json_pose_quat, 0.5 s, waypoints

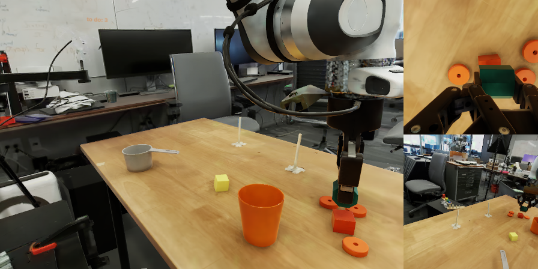R 602 -151 77, -1 -2 -100, 86 50 -2, 38. Camera 194 -352 313, 50 81 -30, 84 -54 -5
{"arm": {"position": [0.602, -0.151, 0.077], "rotation": [0.000, 0.498, 0.867, -0.011], "gripper": 0.038}}

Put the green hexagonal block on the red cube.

{"arm": {"position": [0.607, -0.152, 0.064], "rotation": [0.000, 0.495, 0.869, 0.000], "gripper": 0.000}}
